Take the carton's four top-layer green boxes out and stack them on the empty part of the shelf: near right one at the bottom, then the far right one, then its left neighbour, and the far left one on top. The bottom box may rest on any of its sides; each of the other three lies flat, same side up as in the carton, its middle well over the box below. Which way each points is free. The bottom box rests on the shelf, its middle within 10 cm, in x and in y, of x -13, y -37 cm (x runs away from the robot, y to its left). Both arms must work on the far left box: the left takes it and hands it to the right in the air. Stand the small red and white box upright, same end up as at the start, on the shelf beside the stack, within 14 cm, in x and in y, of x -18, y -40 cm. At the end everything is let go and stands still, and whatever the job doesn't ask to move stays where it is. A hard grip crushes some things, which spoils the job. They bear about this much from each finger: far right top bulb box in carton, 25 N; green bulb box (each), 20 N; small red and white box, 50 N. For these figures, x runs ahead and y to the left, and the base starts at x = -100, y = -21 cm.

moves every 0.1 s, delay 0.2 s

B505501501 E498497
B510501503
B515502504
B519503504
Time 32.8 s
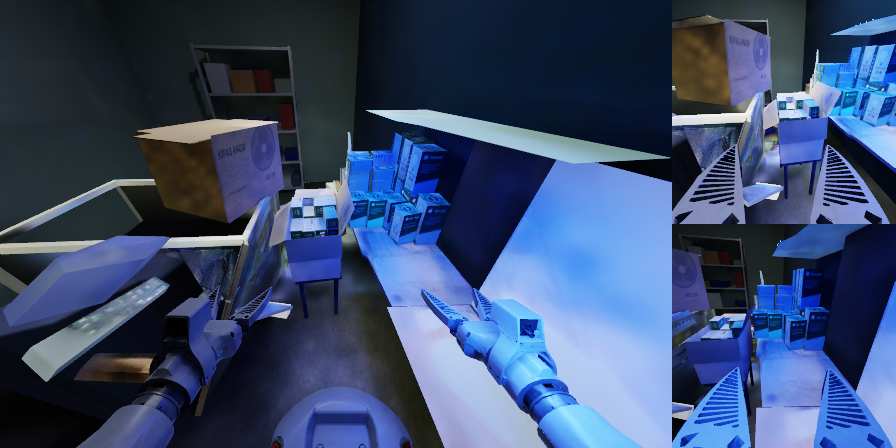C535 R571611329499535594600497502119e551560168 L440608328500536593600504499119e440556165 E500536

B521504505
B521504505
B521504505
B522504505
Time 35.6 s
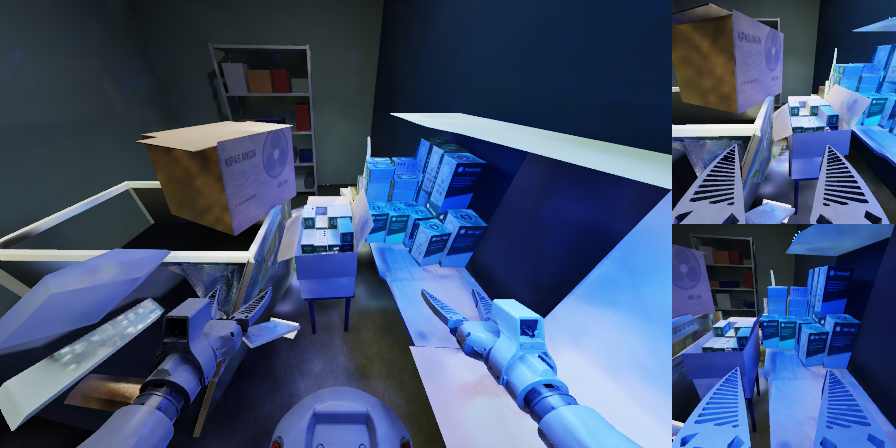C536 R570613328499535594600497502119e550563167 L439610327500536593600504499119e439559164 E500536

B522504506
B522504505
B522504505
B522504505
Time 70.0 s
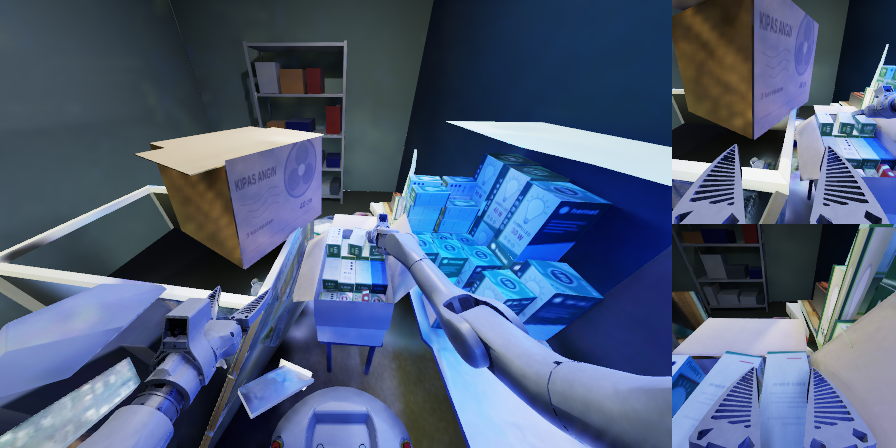C535 R551656440507557582600500491076e556592289 L442609327501536593600504498119e439558165 E500536

R499507498
R498504498
R498503498
R498503498500500500495
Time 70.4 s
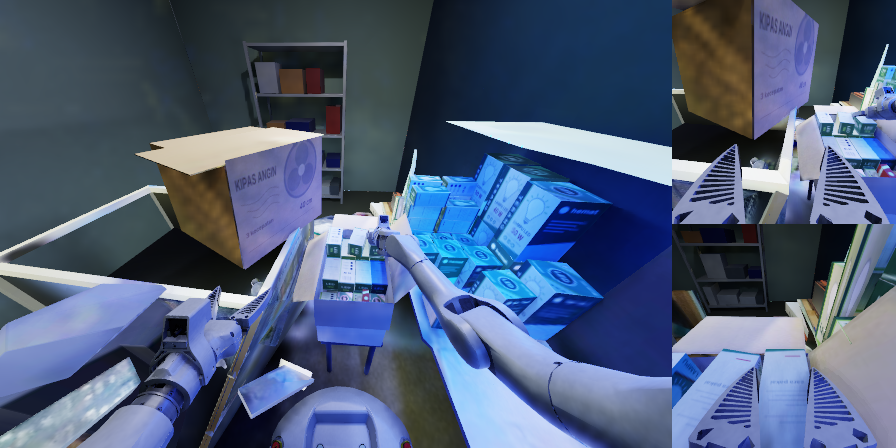C535 R552657440507557582600500491076e557592288 L442609327501536593600504498119e439558165 E500536

R498503498500500500495
R498504498499500500495
R498503498499500500495
R498502499500500500495
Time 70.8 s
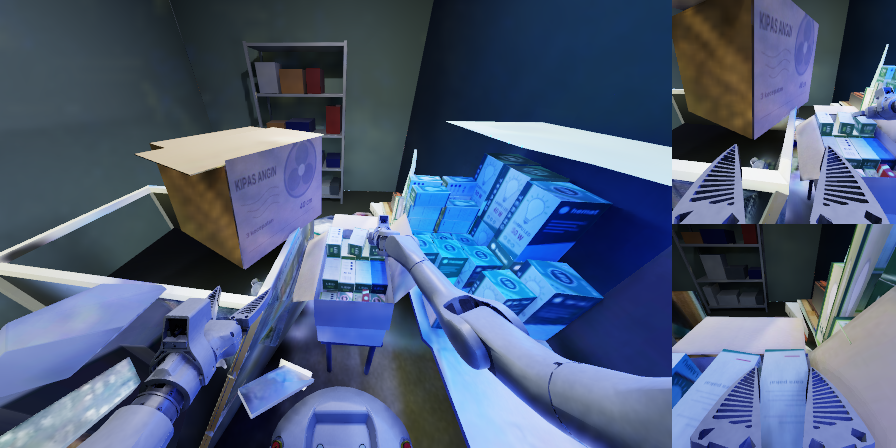C535 R552657440507557582600500491072e557592288 L442609327501536593600504498119e439558165 E500536

R498501499
R499501499
hold
hold
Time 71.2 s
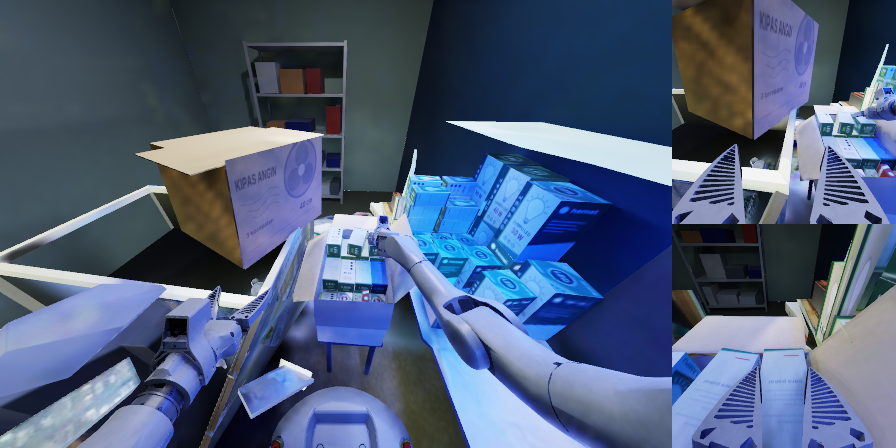C535 R552657440507557582600500491067e556592288 L442609327501536593600504498119e439558165 E500536

R500501500500500500495
R500500500500500500495
R499500500500500500495
R499500500500500500495
R500499500500500500495
R500499500500500500507
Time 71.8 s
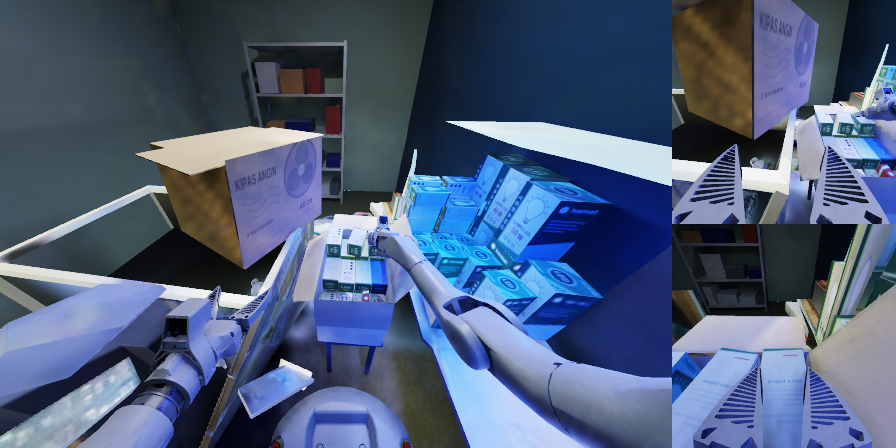C535 R552657440507557582600500491064e556592288 L441609327501536593600504498119e439558165 E500536

R500489500
R501479500
R501460500501497500500
R501448499503494500500
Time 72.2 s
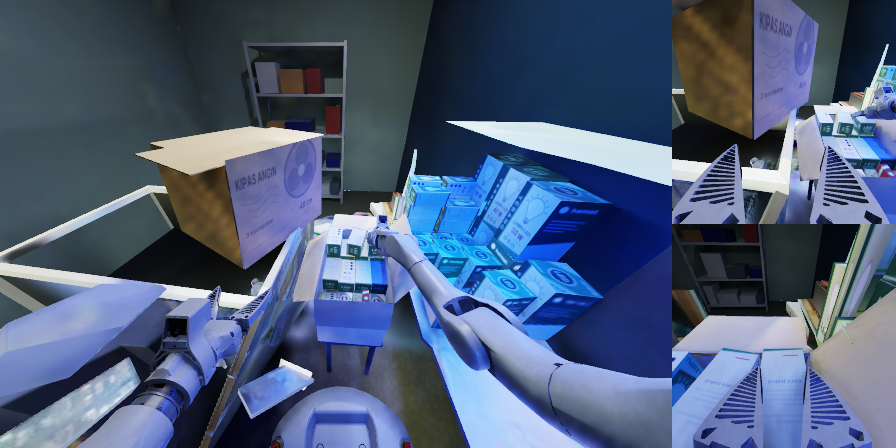C535 R551655440507557582600500492064e557592288 L441609327501536593600504498119e439558165 E500536

R502449498504492500500
R501456497504492500500
R503475498503496499500
R504491500
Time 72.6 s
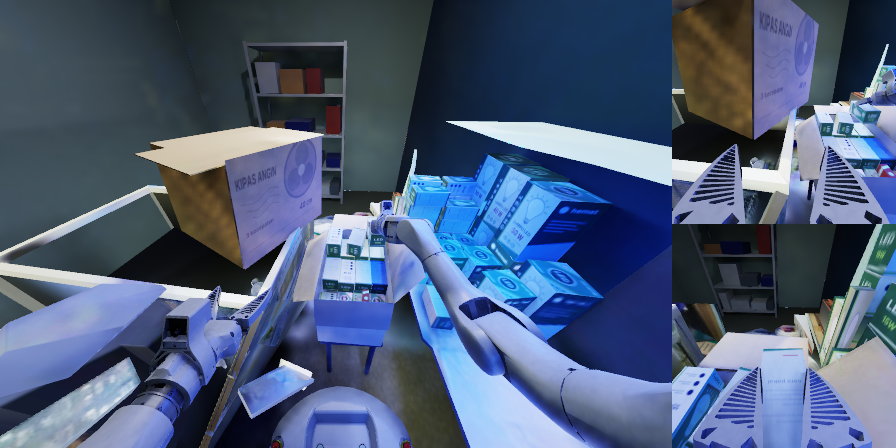C535 R549637439499554584600500501064e563593287 L441609327501536593600504498119e439558165 E500536

R502499500
R501498501
R501498501
R501498501
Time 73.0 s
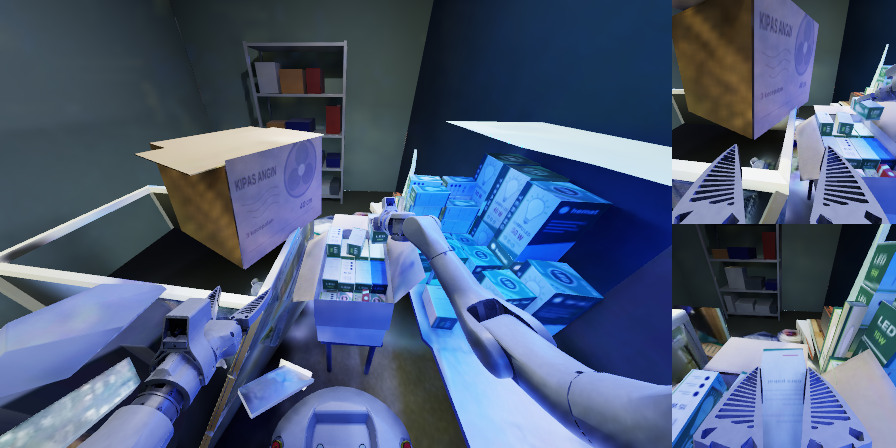C535 R550633438498553585600499503064e566594286 L441609327501536593600504498119e439558165 E500536

R501498501
R501498501
R500498501
hold
R501487494501497500500
R501476488502495501500
R505466478503493501500
R504459471503491500500
R510459465504491499500
R513462462504492499500
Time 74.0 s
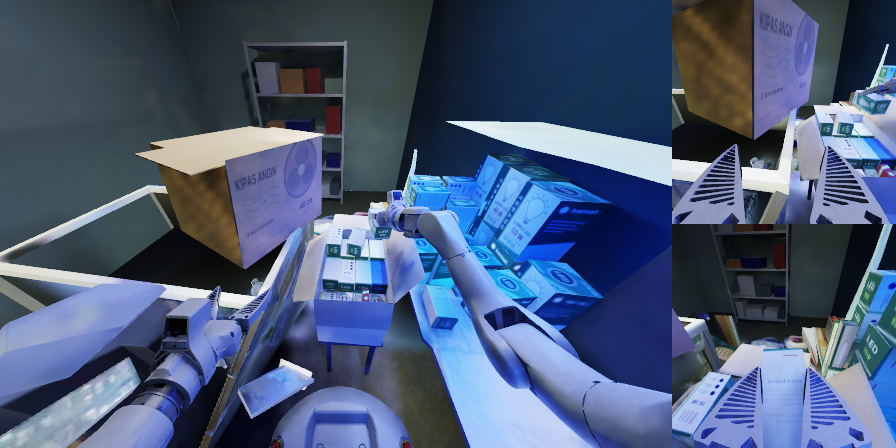C535 R550620432490549586599501512064e573596282 L441609327501536593600504498119e439558165 E500536

R515476464502495499500
R515485468501497500500
R514489469500497500500
R509495479
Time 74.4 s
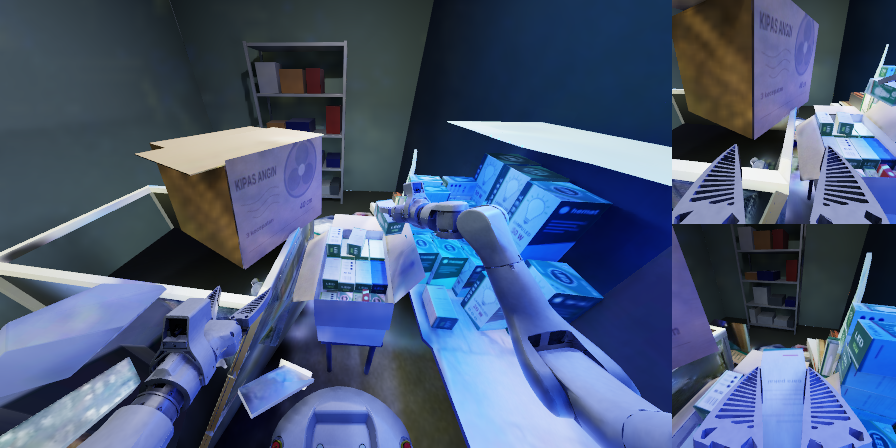C535 R555605419482544588598499521064e584598275 L441609327501536593600504498119e439558165 E500536

R511499478
R517497473500501500500e523501476
R519499469e527500470
R517500480
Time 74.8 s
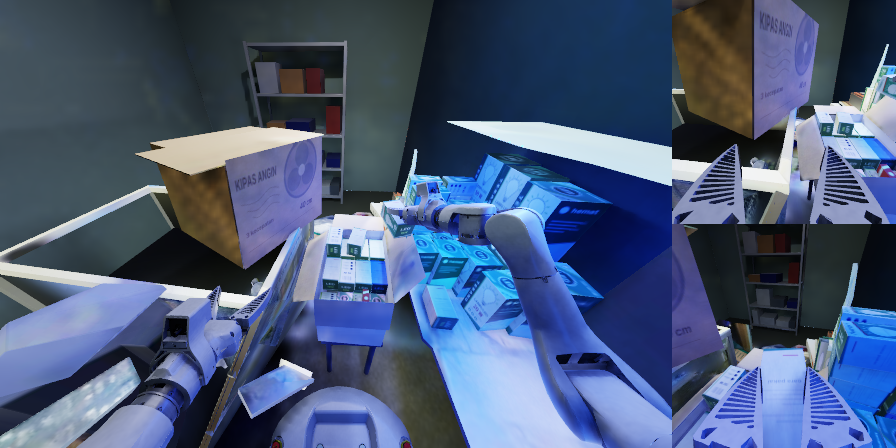C535 R560601409480544588597500523064e589598268 L441609327501536593600504498119e439558165 E500536

R515504479500501499500
R519503474500502500500
R520506469499502500500
R512507478e519495474
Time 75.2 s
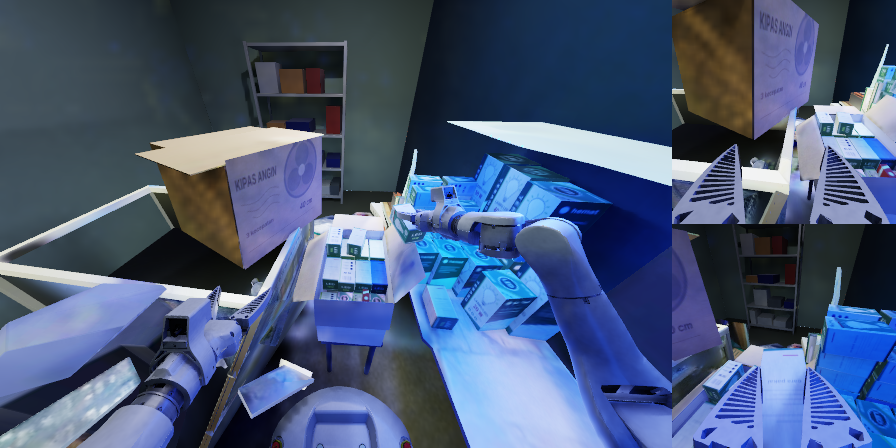C535 R568599399482543589598499521064e597598259 L441609327501536593600504498119e439558165 E500536

R512508478499501500500e521493471
R523504475500503500500
R522507470499503500500
R511507478
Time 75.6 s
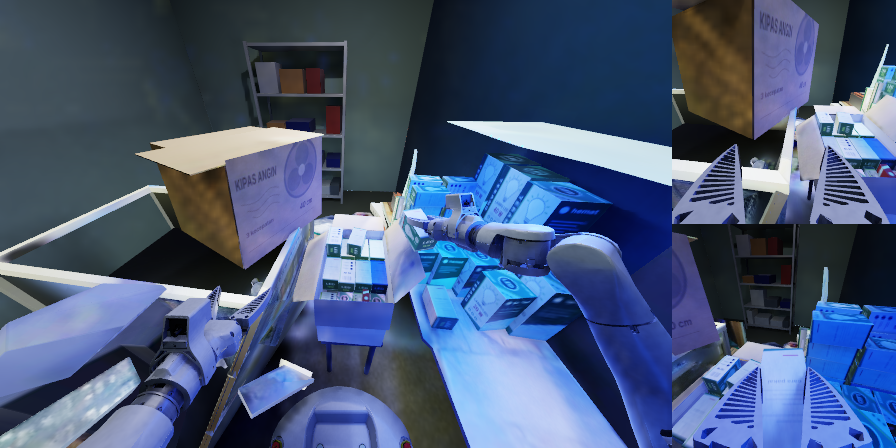C535 R575600390484543589598499518064e602597248 L441609327501536593600504498119e439558165 E500536

R511507478499501500500e510494472
R518504474499502501500e510492465
R521508469499502500500
R513507478
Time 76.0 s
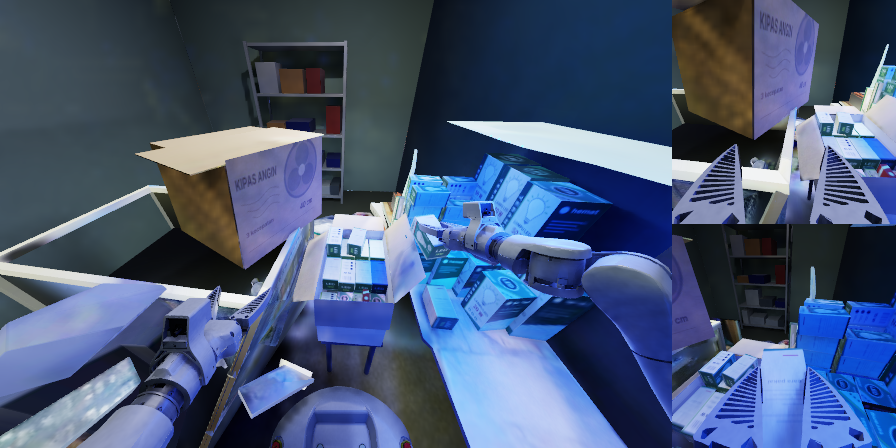C535 R582600380487543590599499515064e605596236 L441609327501536593600504498119e439558165 E500536

R513513479498503500500
R519513476498505500500
R522516472498505501500
R515512481499503501500
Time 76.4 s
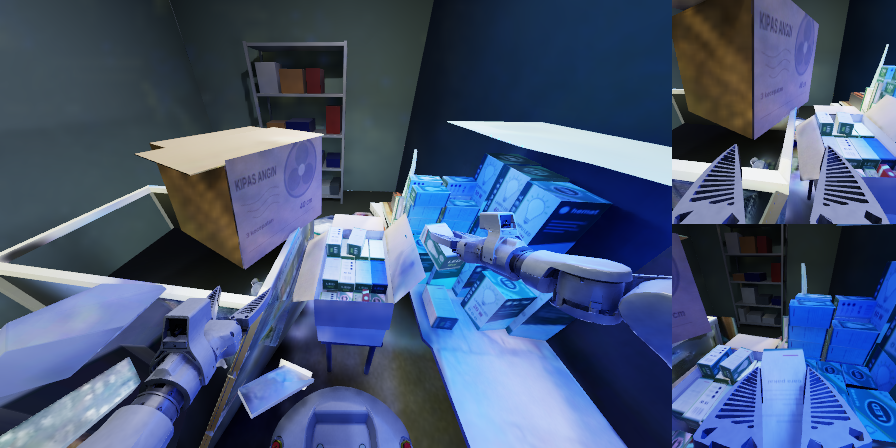C535 R589603371490544589599499512064e605594224 L441609327501536593600504498119e439558165 E500536

R511520485498504500500
R513527485497505500500
R513532482496506501500
R510522488498504500500
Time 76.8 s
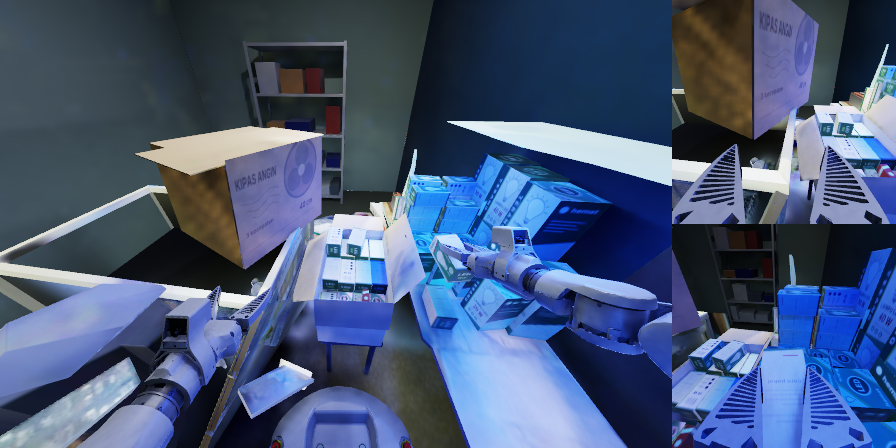C535 R594609363495546589600499506064e602594213 L441609327501536593600504498119e439558165 E500536

R507525493498504500500
R504533495497505501500
R506537495496507501500
R506524497497505500500
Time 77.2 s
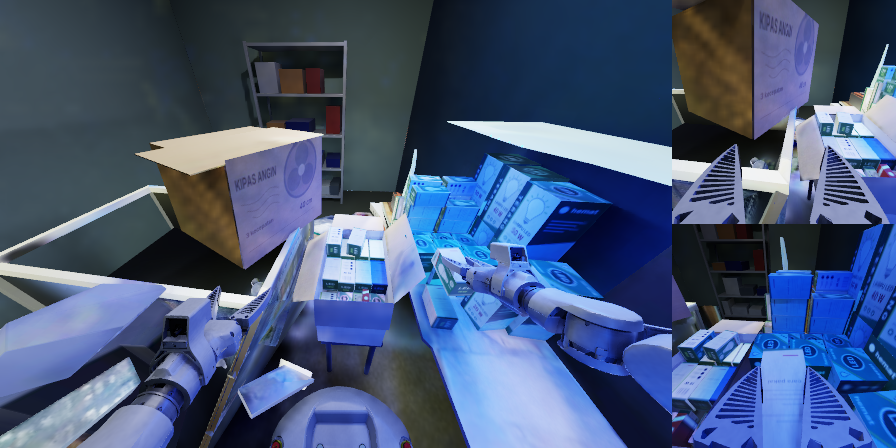C535 R597620359499549587600500501064e598594207 L441609327501536593600504498119e439558165 E500536

R505523499498504500500
R504528500497505500500
R505528500497505500500
R505520501498504500500
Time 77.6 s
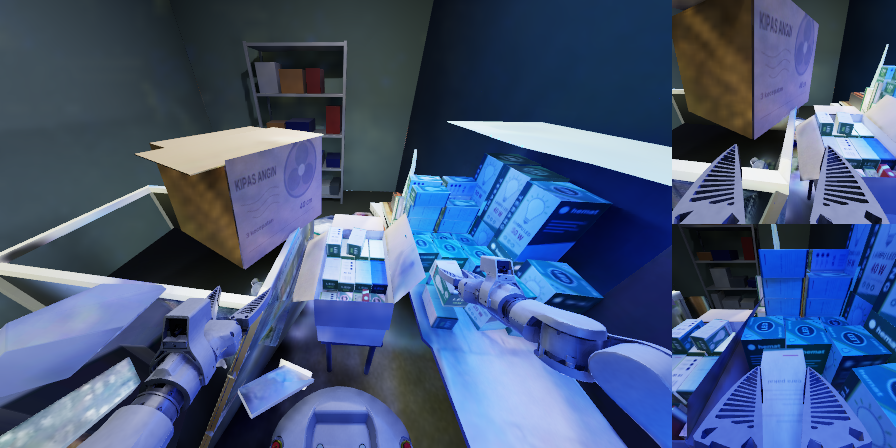C535 R597632358504553585600501494064e594595205 L441609327501536593600504498119e439558165 E500536

R504517501499503500500
R503514502
R503512501
R502510500
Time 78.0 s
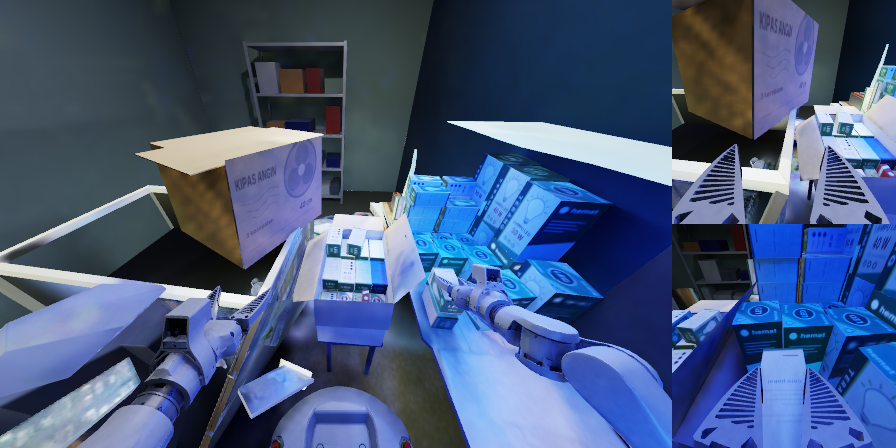C535 R598641358508556583599501490064e591597206 L441609327501536593600504498119e439558165 E500536

R502509499
R502508499500501500500
R502505500
R502505499
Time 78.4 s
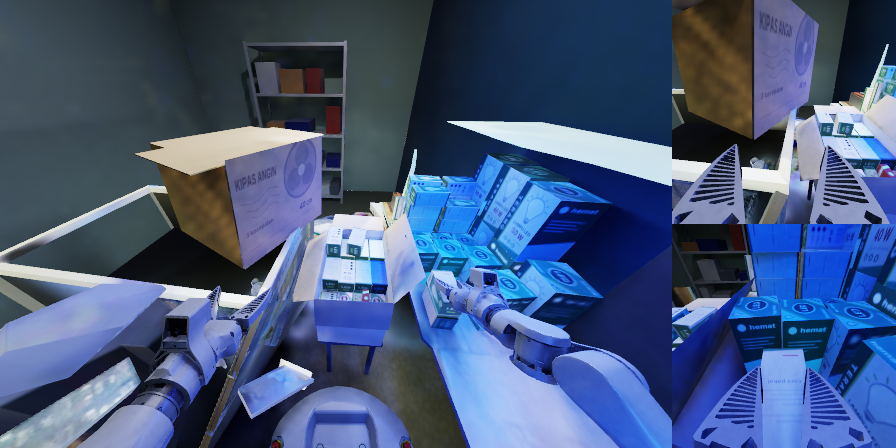C535 R598644358508555583599501489064e591597205 L441609327501536593600504498119e439558165 E500536

R502506500
R502507499
R502506499
R502504499
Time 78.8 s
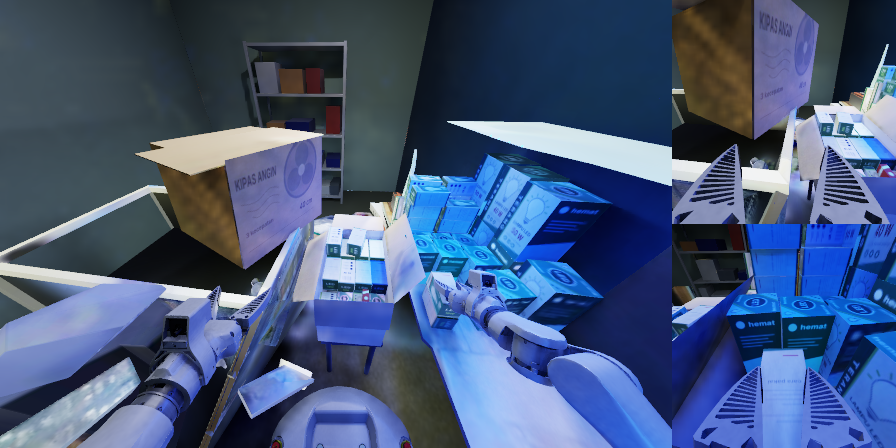C535 R598646358508555583599501489064e590597205 L441609327501536593600504498119e439558165 E500536

R502503499
R502502500
R501502499
hold
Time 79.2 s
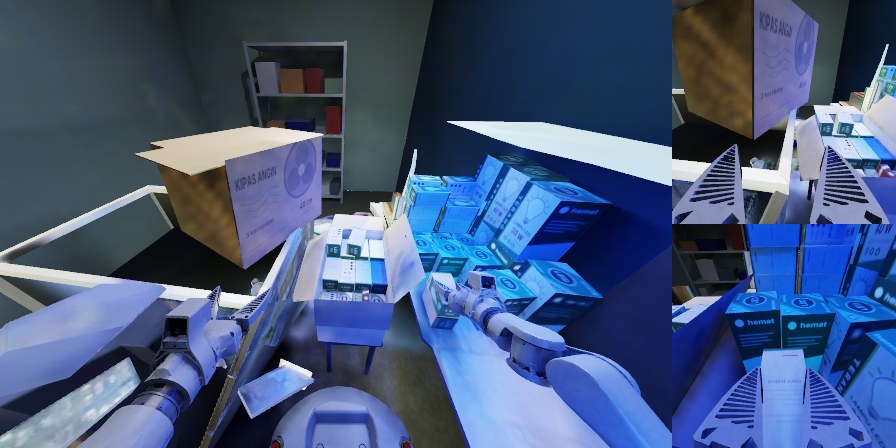C535 R598647358509555583599501489064e590597205 L441609327501536593600504498119e439558165 E500536

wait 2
R501501500499501500528
R501501500499501500528
R498490499500500500516
R498480497
R499464498502497500500
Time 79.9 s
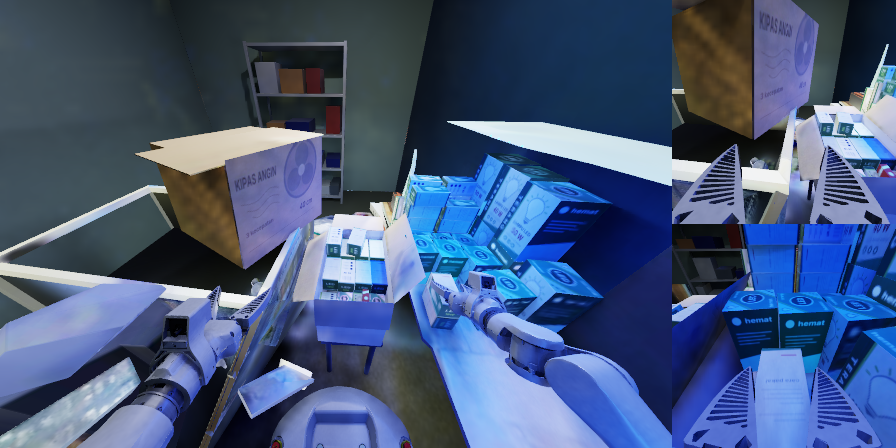C535 R599647358509555583599501488089e590597205 L441609327501536593600504498119e439558165 E500536

R497452500504494499500
R489449509505490499500
R482451516506489499500
R479464522505492498500
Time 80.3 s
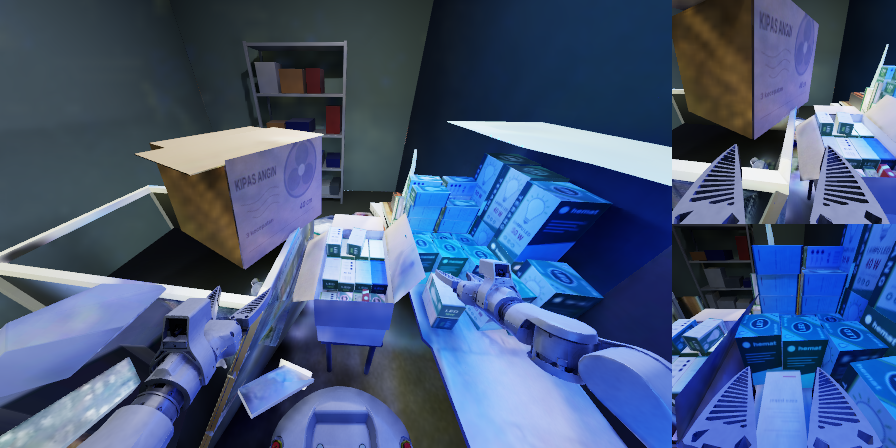C535 R598631359505551586600501494091e593595205 L441609327501536593600504498119e439558165 E500536

R476478524503494499500
R476482525502495500500
R487487518
R486492519
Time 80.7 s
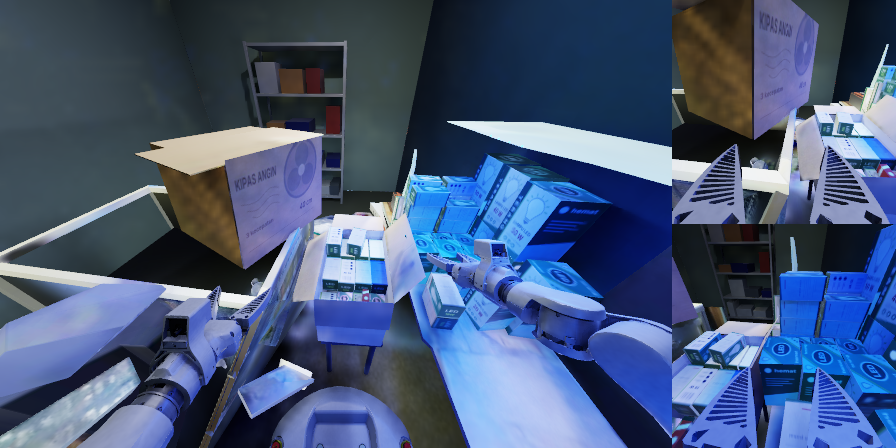C535 R589619367495547588600500506091e599596213 L441609327501536593600504498119e439558165 E500536

R478498523500499499500
R476494527
R486493520e491509526
R485494521501499500500
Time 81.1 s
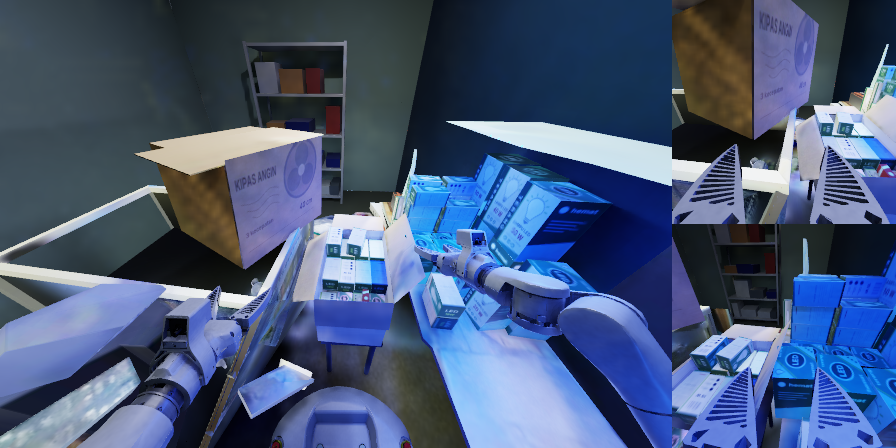C535 R580617375493546588600499508091e598599224 L441609327501536593600504498119e439558165 E500536

R480498524
R479495528
R487493521
R487493521501500499500
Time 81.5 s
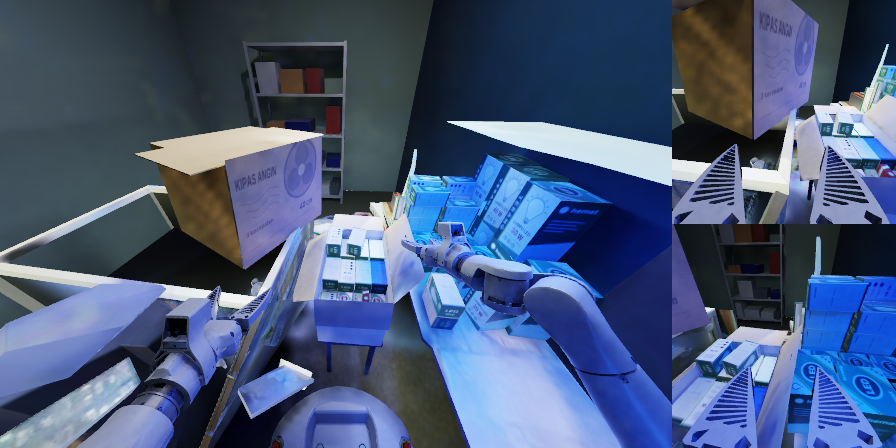C535 R571617383492546588600500509091e595602235 L441609327501536593600504498119e439558165 E500536

R480497524500499499500
R478495528
R487494521
R486494521501500500500
